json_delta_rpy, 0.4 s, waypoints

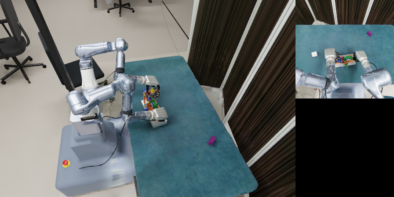R 426 -105 120, -13 67 -73, 98 18 -1, 0, tips -16 102 94, -38 109 128, -34 77 77, -48 82 64, -65 80 58. L 432 80 170, 3 -17 -98, 99 17 0, 60, tips -3 88 128, 11 136 149, 13 82 72, 32 78 72, 49 80 66. Camera 225 -829 1142, 12 65 -75, 98 -19 -1

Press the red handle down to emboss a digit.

{"right": {"position": {"x": -0.3, "y": 7.8, "z": 20.4}, "rotation": {"roll": 2.2, "pitch": 0.6, "yaw": 0.0}, "thumb": {"thumb_x": -0.2, "thumb_y": -0.1, "thumb_z": 0.4}, "index": {"index_x": 0.1, "index_y": -0.6, "index_z": -0.3}, "middle": {"middle_x": 0.1, "middle_y": 0.0, "middle_z": -0.2}}, "left": {"position": {"x": 0.1, "y": 0.1, "z": 0.1}, "grip": 0.64, "thumb": {"thumb_x": 0.0, "thumb_y": 0.6, "thumb_z": -0.5}, "index": {"index_x": 0.1, "index_y": -0.8, "index_z": 0.0}}}
